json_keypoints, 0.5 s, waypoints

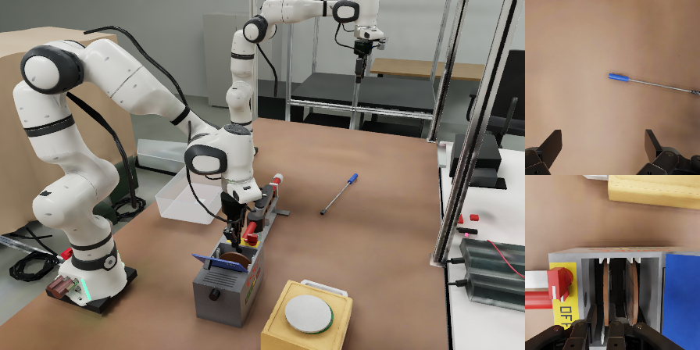R 372 -357 179, 0 -1 -100, 8 -100 1, 19. L 584 517 483, 1 0 -100, -2 -100 -1, 90. Camera 767 -1175 890, -31 83 -47, 94 35 0
{"right": {"points": [372.0, -356.3, 298.9, 370.5, -337.5, 178.8, 373.7, -376.8, 179.1]}, "left": {"points": [582.7, 516.7, 603.1, 583.2, 462.5, 482.8, 585.6, 572.1, 483.4]}}

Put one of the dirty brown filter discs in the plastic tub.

{"right": {"points": [373.8, -356.9, 251.3, 372.4, -337.5, 131.2, 375.5, -377.4, 131.4]}}
